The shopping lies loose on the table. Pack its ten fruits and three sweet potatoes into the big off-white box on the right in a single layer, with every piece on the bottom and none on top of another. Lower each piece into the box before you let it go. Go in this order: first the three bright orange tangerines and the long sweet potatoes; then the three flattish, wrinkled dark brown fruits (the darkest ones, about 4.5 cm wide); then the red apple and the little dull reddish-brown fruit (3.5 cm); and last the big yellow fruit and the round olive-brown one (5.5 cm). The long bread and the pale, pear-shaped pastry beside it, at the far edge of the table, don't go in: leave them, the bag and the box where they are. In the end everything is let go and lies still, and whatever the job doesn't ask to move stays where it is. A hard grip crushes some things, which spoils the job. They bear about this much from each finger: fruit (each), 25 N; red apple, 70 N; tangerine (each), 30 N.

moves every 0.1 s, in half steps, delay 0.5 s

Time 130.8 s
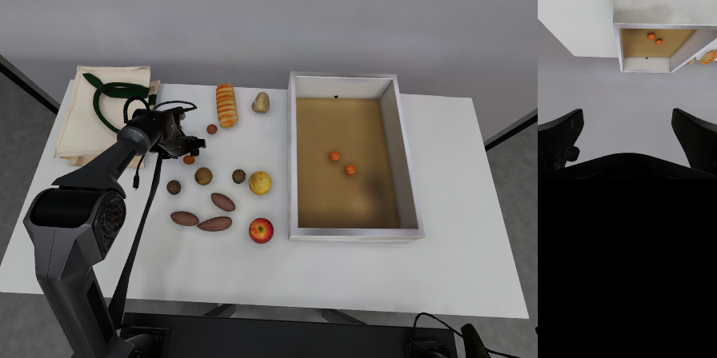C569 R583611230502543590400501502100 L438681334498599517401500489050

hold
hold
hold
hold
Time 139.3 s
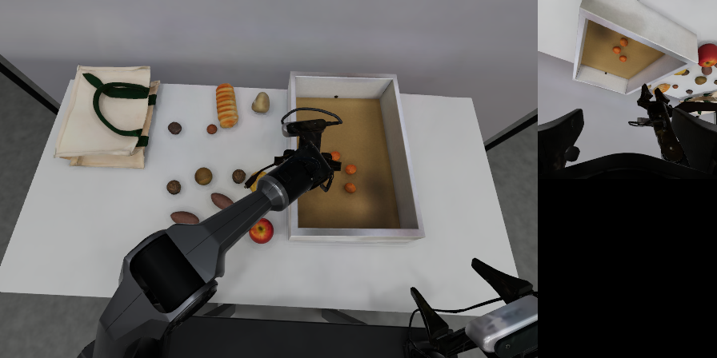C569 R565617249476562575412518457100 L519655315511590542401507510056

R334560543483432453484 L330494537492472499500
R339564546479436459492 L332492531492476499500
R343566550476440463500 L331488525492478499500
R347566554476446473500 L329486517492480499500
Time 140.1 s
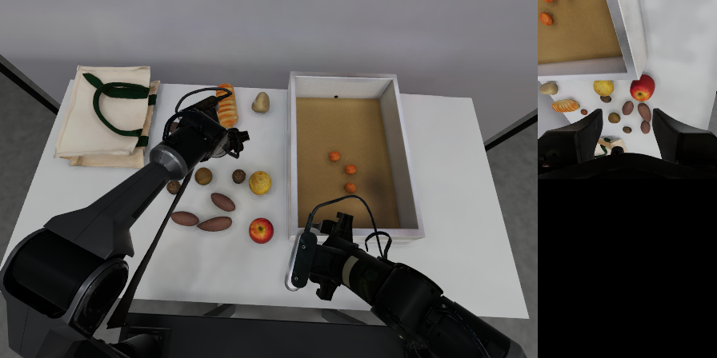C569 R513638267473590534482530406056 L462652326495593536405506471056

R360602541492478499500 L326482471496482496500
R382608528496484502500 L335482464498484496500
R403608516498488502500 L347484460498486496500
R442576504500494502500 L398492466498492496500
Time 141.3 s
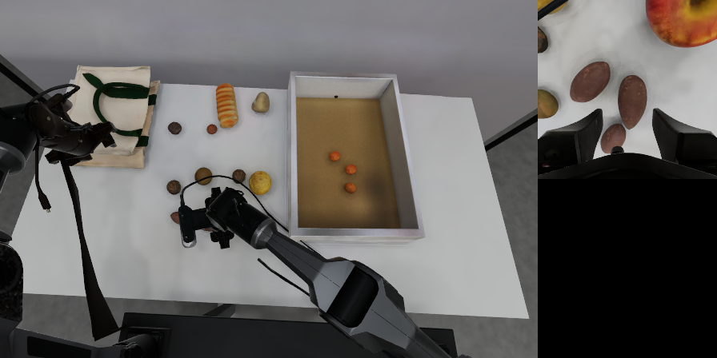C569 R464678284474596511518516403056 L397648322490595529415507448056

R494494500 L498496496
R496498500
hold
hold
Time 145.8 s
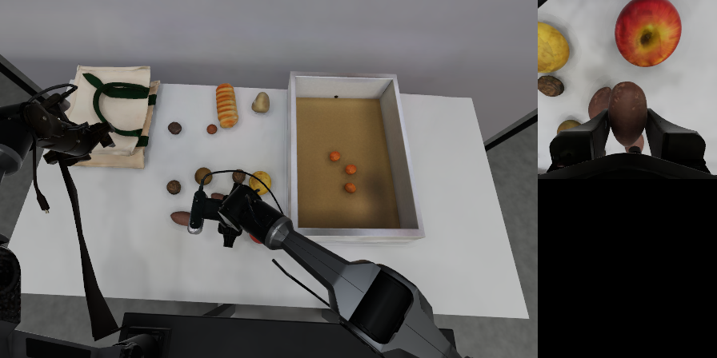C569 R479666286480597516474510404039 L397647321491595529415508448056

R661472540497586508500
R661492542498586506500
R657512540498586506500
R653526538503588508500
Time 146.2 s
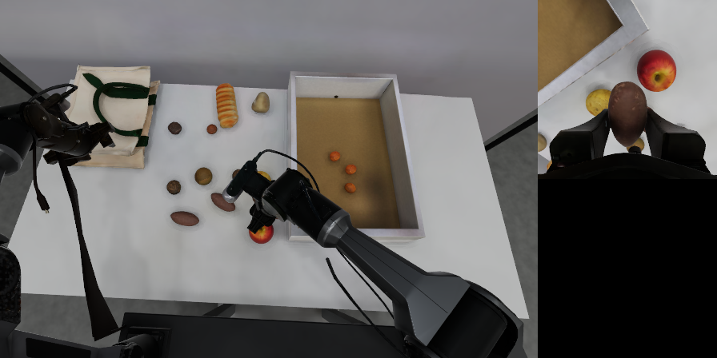C569 R504654289488597519431506428039 L397647321491595529415508448056

R646544535504586508500
R642558531506586508500
R624582524508576505500
R608606521510566505500
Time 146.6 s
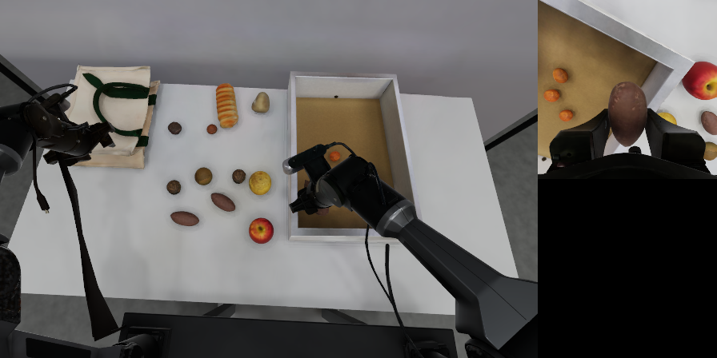C569 R532655292499599515405504469039 L397647321491595529415508448056

R569614516510544505500
R539608516510526505500
R513568519512512503500
R500536524512504503500
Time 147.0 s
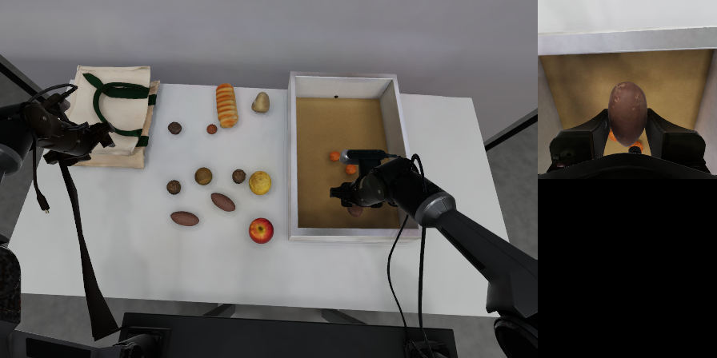C569 R557667292505599512402503517039 L397647321491595529415508448056

R498512526512500503500
R496504524510500503500
R497498522510500501519
R499496520508500501519
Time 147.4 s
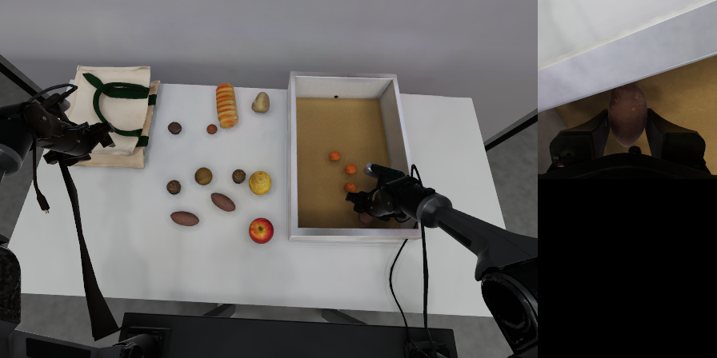C569 R566686290507599510407503536039 L397647321491595529415508448056

R497496520508500501511
R497496518508500501500
R497494518508500501500
R497494518506500502500
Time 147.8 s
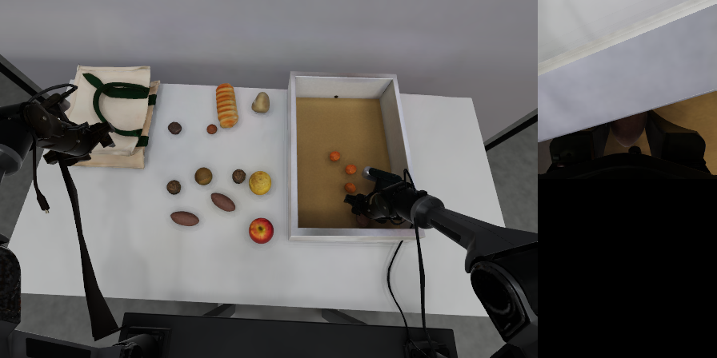C569 R566689291507599512407502537046 L397647321491595529415508448056

R497494514
R499496512
R499496512
R499496510
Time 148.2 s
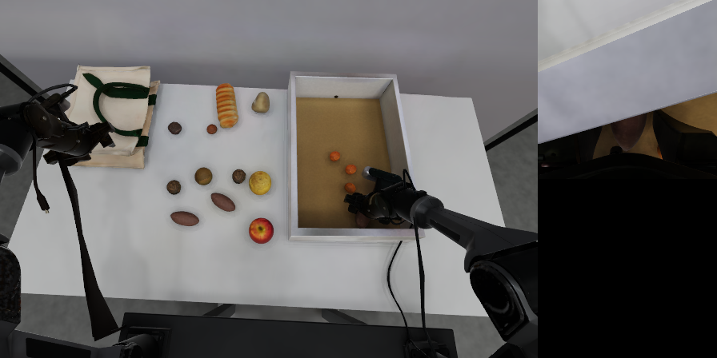C569 R566689291507599513407501537057 L397647321491595529415508448056

R500498506
hold
hold
hold
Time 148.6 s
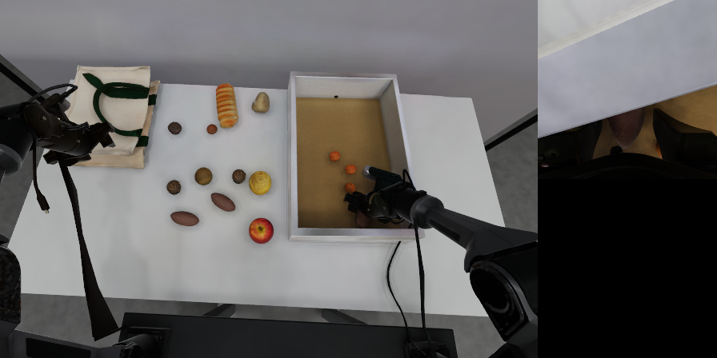C569 R566689292506599514407501537057 L397647321491595529415508448056

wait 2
R502484500
R504468500
R468422504504486502500
R433378510508472503500
R388368511514454505500
R358380505518442507500
R341402494520436507500
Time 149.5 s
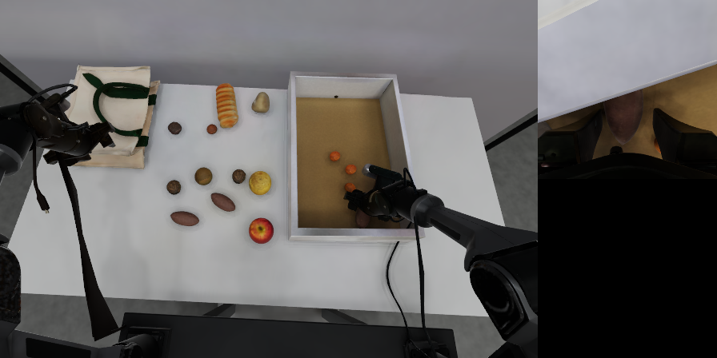C569 R566688293506599515407500537057 L397647321491595529415508448056

R337416486521434509500
R333432483523434509500
R330442481523432509500
R325456485523434511500
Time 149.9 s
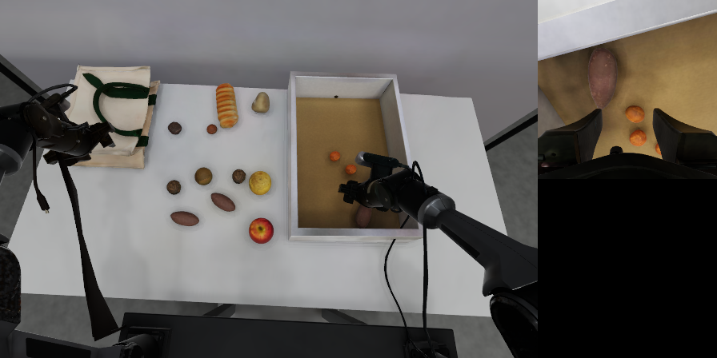C569 R553669297500597523402496517057 L397647321491595529415508448056

R321470489525436510500
R321492493523438511500
R321508493523440509500
R321518495523440509500
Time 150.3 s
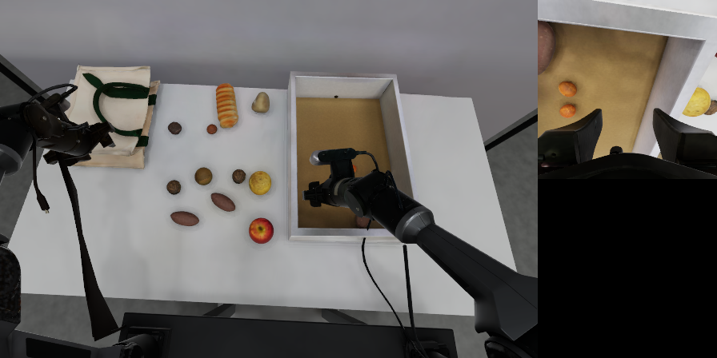C569 R526659296486594532403492479057 L397647321491595529415508448056

R323524495523442511500
R325530489523442511500
R327534485525442510500
R328544473527440512500
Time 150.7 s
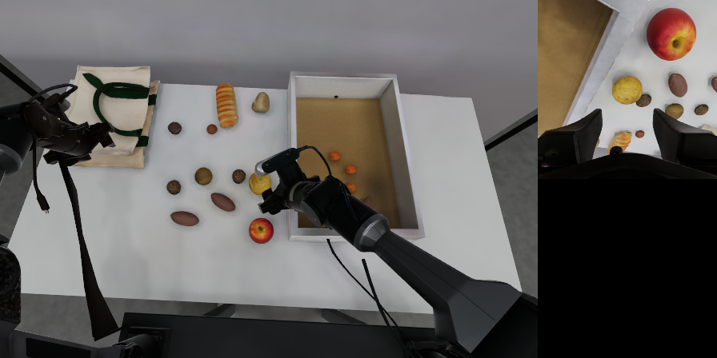C569 R497657296468588535417491445057 L397647321491595529415508448056

R327552463529438514500
R351554457527444514500
R373554454525450514500
R420538463517468511500
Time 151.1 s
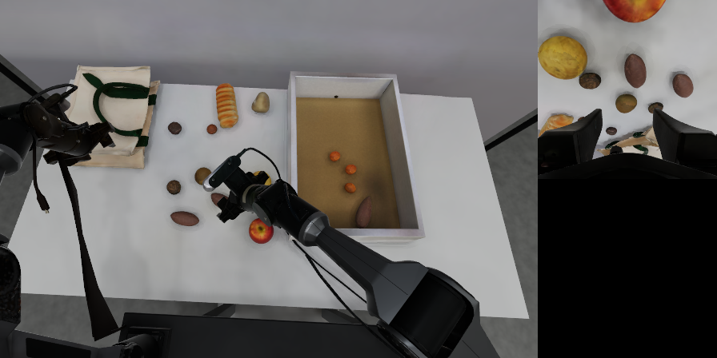C569 R469664297453582532439496421057 L397647321491595529415508448056

R455522479510482507500
R479502491504494506500
R486490497502498506500
R488486497
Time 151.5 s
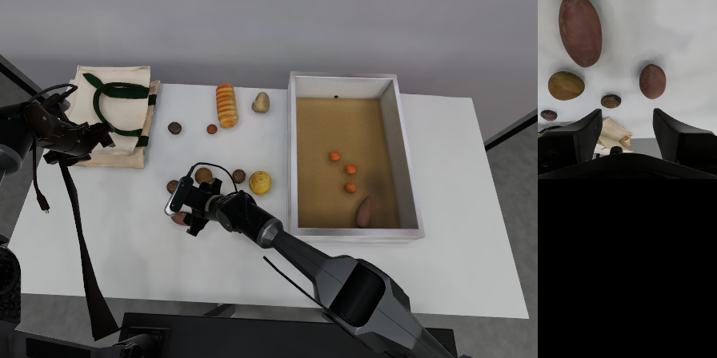C569 R444676291438574524469505405057 L397647321491595529415508448056

R490486497
R492488495
R492488495
R494490496
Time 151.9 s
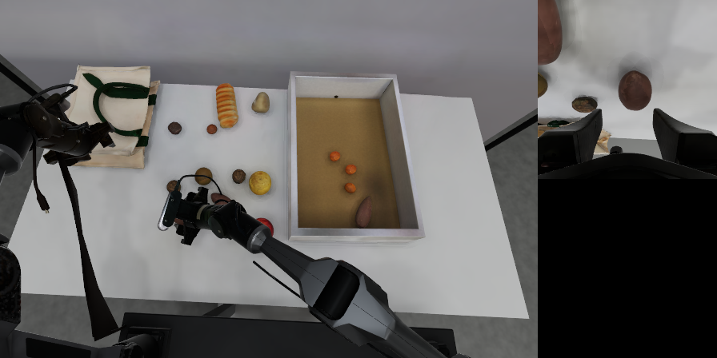C569 R439681289435572522475507403057 L397647321491595529415508448056

R494492496
R496494496
R496494496
R498496498
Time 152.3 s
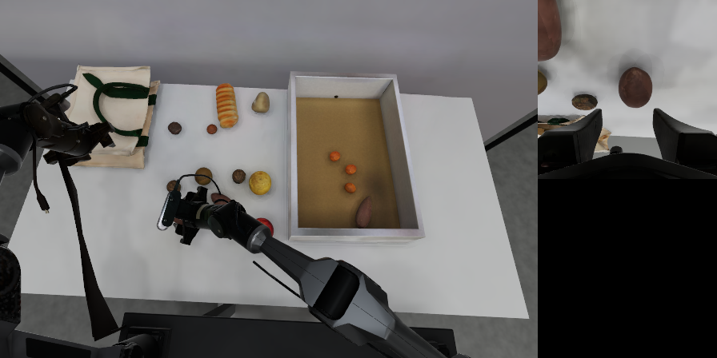C569 R439680289434571522475507403057 L397647321491595529415508448056

R498496500
R500496500
R500496500
hold
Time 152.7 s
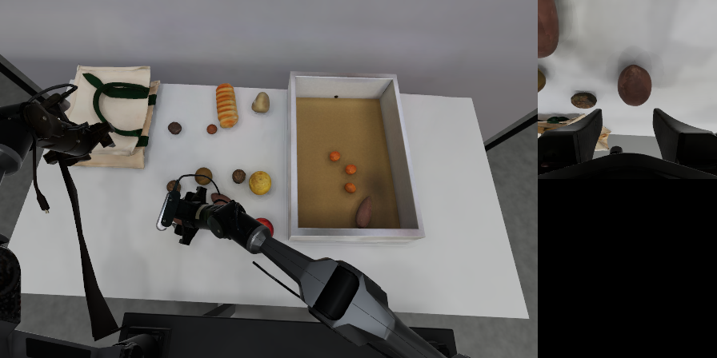C569 R438680289433571522476507403057 L397647321491595529415508448056

R500518498
R498538498500498498500
R500554496
R502568496
R504562496
R502548498
R502530498
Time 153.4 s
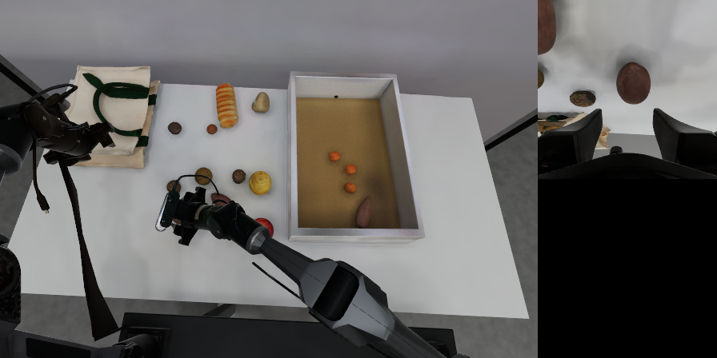C569 R437679289432570523476508403057 L397647321491595529415508448056

R500518500
R502514500
R502514498
R502514498500500498475
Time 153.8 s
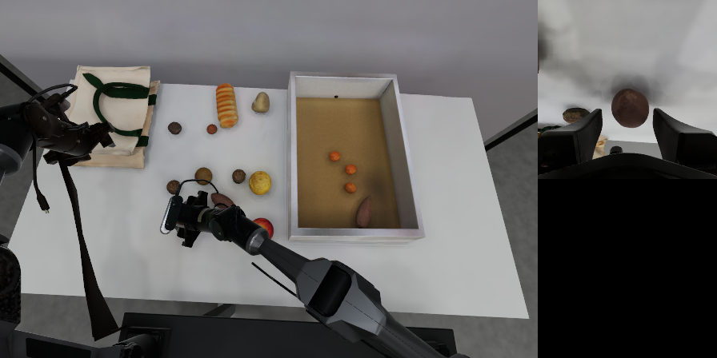C569 R438688288433571521477507403057 L397647321491595529415508448056

R504514498500500498475
R502512498500500498488
R504512498500500498495
R504510498498500498495
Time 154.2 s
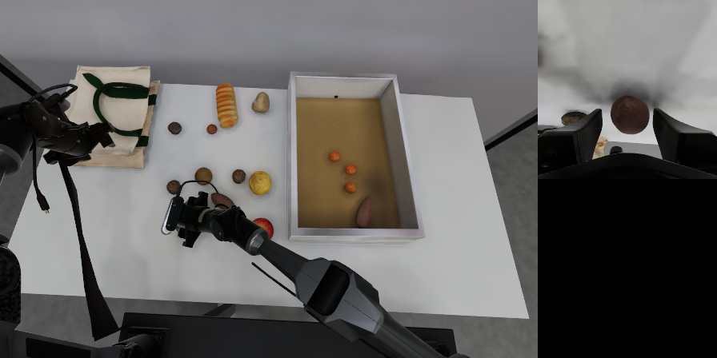C569 R438688288433571522476508403057 L397647321491595529415508448056

R504510498500500498495
R504510498500500498505
R504510498
R504508498
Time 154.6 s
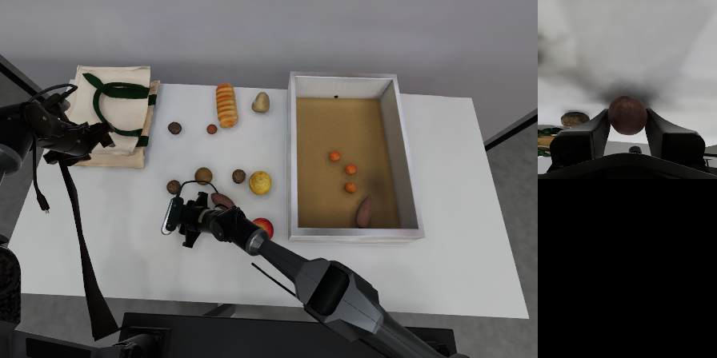C569 R437688288433571522476508403038 L397647321491595529415508448056

R504508498
R504508498
R504508498
R504508498
R502506498
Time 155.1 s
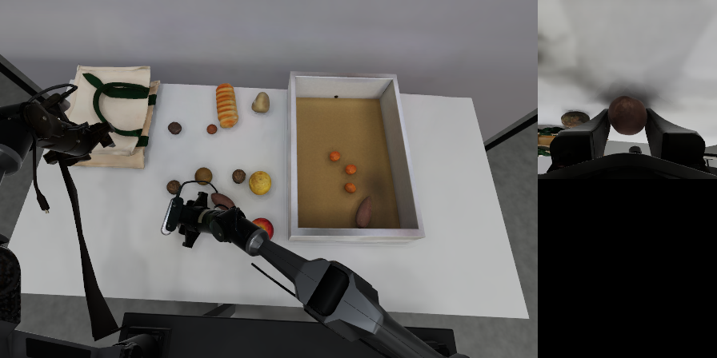C569 R437688288433570523476508403038 L397647321491595529415508448056

R502506498
R502506498
R502506498
R502506498
R502504500
R502504498
R502504498
R502504498
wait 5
R502486500
R502472502
R536436538498506502500
R569400574500512504500
R599380608503520508500
R611364631507528514500
R615356631511530515500
R614358621513532515500
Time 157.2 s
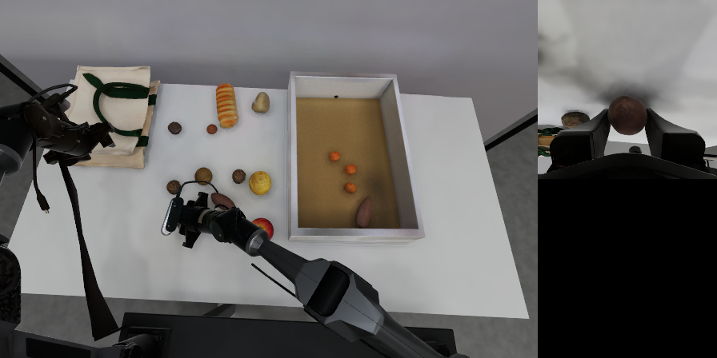C569 R439688288434572522476507403038 L397647321491595529415508448056

R621366613513534515500
R625372608513538513500
R631374608513544513500
R637374608513548511500
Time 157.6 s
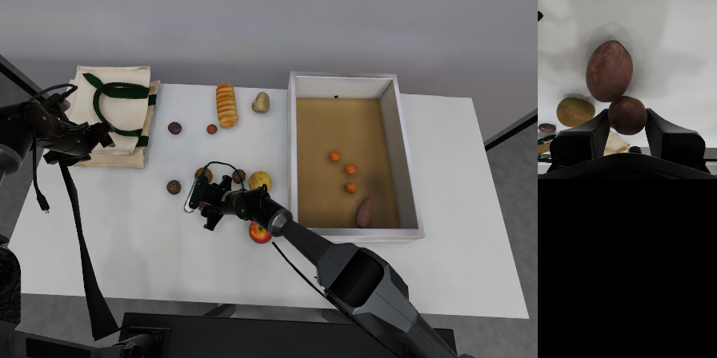C569 R459679302439575525466503406038 L397647321491595529415508448056

R639378611515554511500
R642384617515560511500
R640398627515562513500
R639412634515560513500
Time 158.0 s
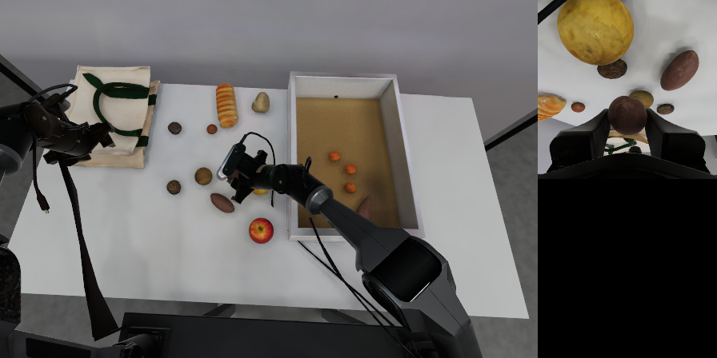C569 R481668316443574535449502414038 L397647321491595529415508448056

R637430636517556513500
R637446636517552511500
R638474626513548509500
R640490617510544507500
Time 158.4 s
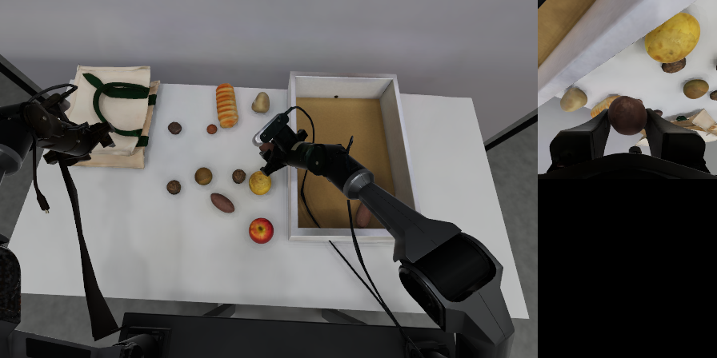C569 R504660331456575550425501433038 L397647321491595529415508448056

R641506605508540505500
R640516597508538503500
R632538584508534503500
R623558572508532501500
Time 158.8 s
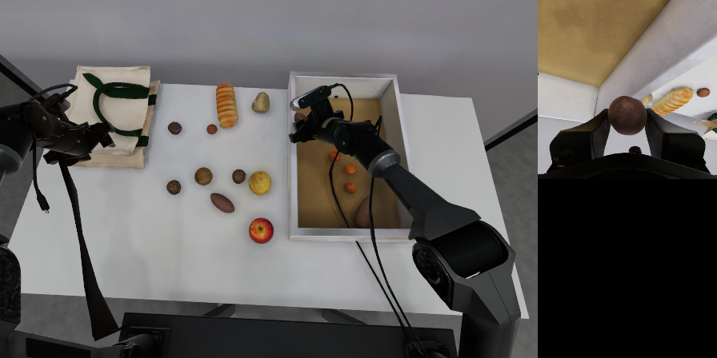C569 R527660350472573562409500459038 L397647321491595529415508448056

R586560555510522501500
R555556541510514501500
R522516535514506503500
R508490532516502503500
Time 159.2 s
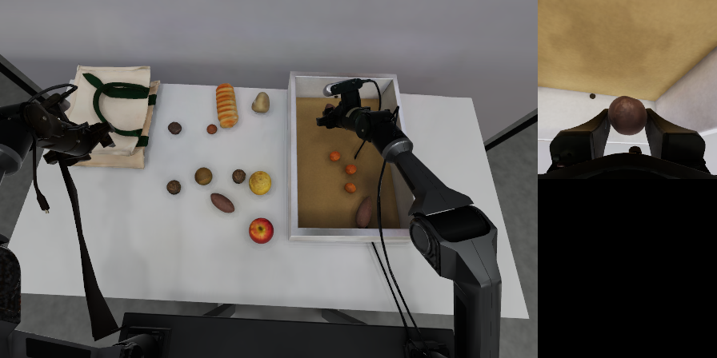C569 R551673362486576563402499479038 L397647321491595529415508448056

R507492522512502501500
R509496517510502501500
R509496515508502501519
R509496513506502502519
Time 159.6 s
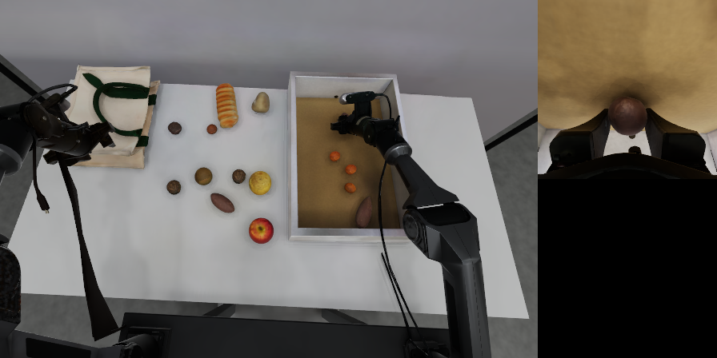C569 R561688366492577563401499489039 L397647321491595529415508448056

R509490513506502502510
R511480515508502501500
R511480515508502501500
R511482515508502501500
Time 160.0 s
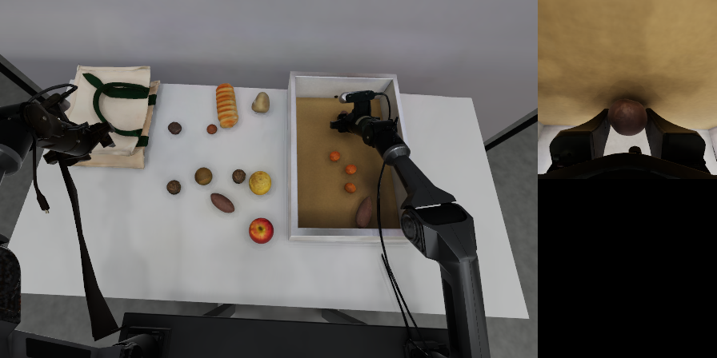C569 R561690367492576565401499489046 L397647321491595529415508448056

R511482515506502502500
R509482513506502500500
R505484510
R500486504
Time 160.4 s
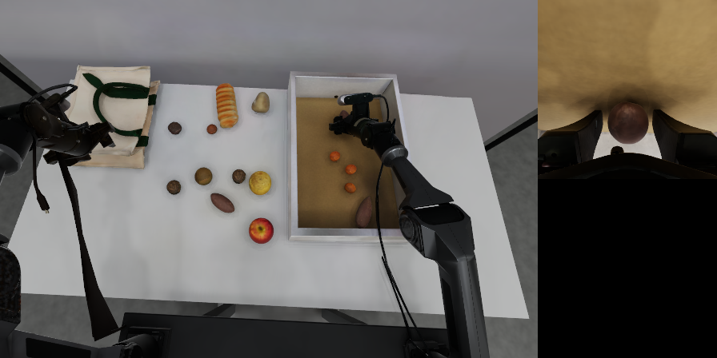C569 R561690367492576565401499488056 L397647321491595529415508448056

R496486504
R496488504
R496488504
R496488504
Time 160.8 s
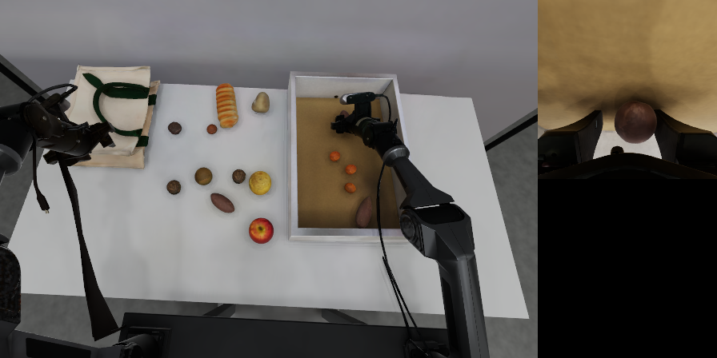C569 R563690368492575566401499489056 L397647321491595529415508448056

R496490504
R496490502
R496490502
R496492502
R496492502
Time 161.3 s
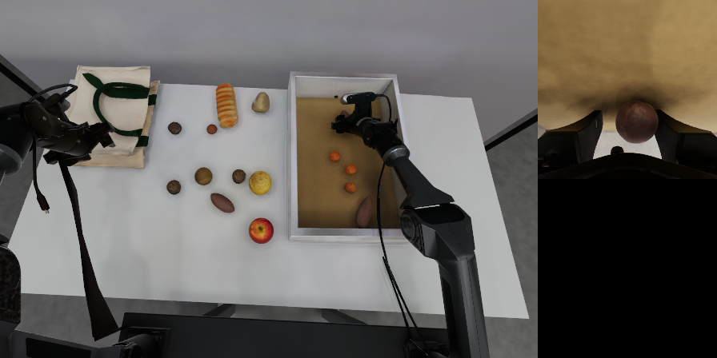C569 R563690368493575566401499490056 L397647321491595529415508448056

R496492502
R496494502
R498496500
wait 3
R500506498
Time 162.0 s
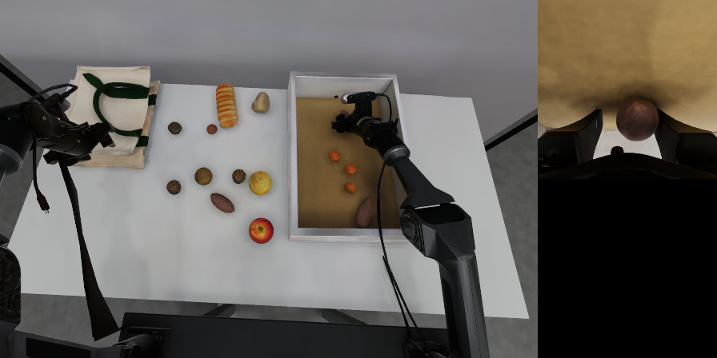C569 R563689368493575566401499490056 L397647321491595529415508448056

R500506498
R502488500
R506470502500502502500
R473418484498490498500
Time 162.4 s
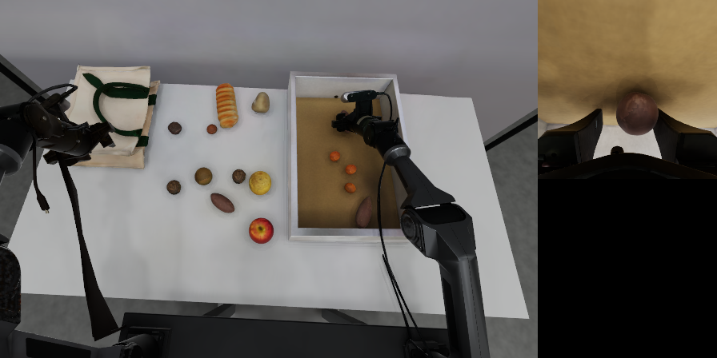C569 R563688369493574567401499490056 L397647321491595529415508448056

R438372466496480496500
R400370440492466495500
R365386422490456493500
R352420403486450493500
R353442391484450493500
R355460389484454493500
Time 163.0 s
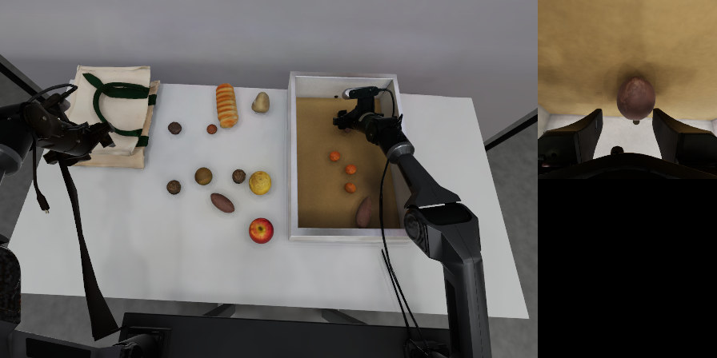C569 R561678367492575566401501487056 L397647321491595529415508448056

R353466391486458493500
R347486393486462493500
R343506394484464493500
R347530395484466493500
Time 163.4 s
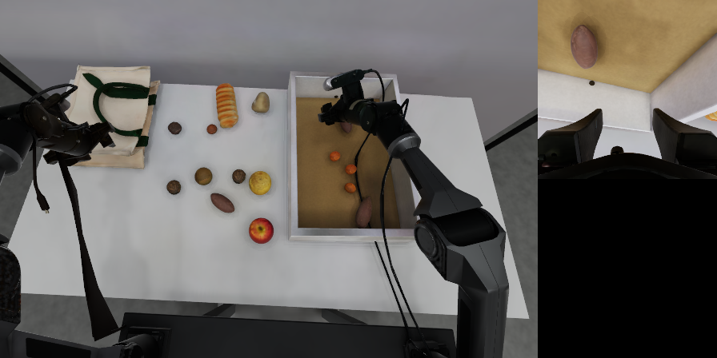C569 R538659355478578559408503462056 L397647321491595529415508448056

R349542401484468493500
R358558403484472493500
R363572398483474491500
R371584390485474489500
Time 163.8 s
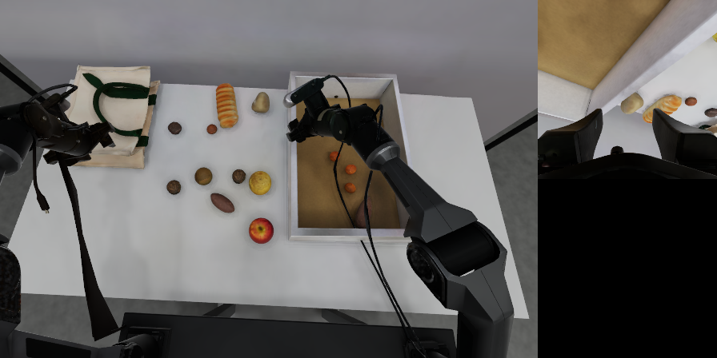C569 R513654338468582548419503441056 L397647321491595529415508448056

R372588384485474489500
R393590393487478489500
R412588403487480489500
R450570437492488493500
